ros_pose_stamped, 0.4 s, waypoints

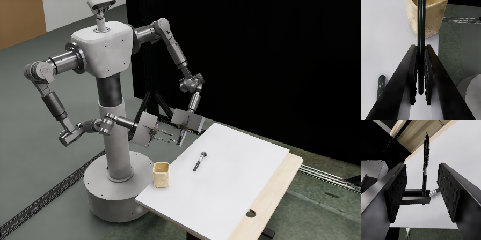R 558 -51 221, 74 57 -35, 18 -67 -72, 31. L 565 18 154, 18 -68 -71, -97 -26 0, 5. Base. Camera 1602 -1058 1326, -57 60 -56, 72 69 0
right_pose: {position: {x: 0.5584, y: -0.0512, z: 0.2213}, orientation: {x: -0.816, y: 0.087, z: -0.412, w: 0.395}}
right_gripper: {position: 0.0310}
left_pose: {position: {x: 0.5654, y: 0.0177, z: 0.1538}, orientation: {x: 0.732, y: -0.563, z: 0.303, w: 0.234}}
left_gripper: {position: 0.0054}
base: {forward: 0.0000, left: 0.0000, turn_left: 0.000}

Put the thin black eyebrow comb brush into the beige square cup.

right_pose: {position: {x: 0.5784, y: -0.0431, z: 0.2113}, orientation: {x: -0.818, y: 0.083, z: -0.415, w: 0.389}}
right_gripper: {position: 0.0187}
left_pose: {position: {x: 0.5653, y: 0.0174, z: 0.1539}, orientation: {x: 0.732, y: -0.564, z: 0.303, w: 0.234}}
left_gripper: {position: 0.0000}
base: {forward: 0.0000, left: 0.0000, turn_left: -0.001}
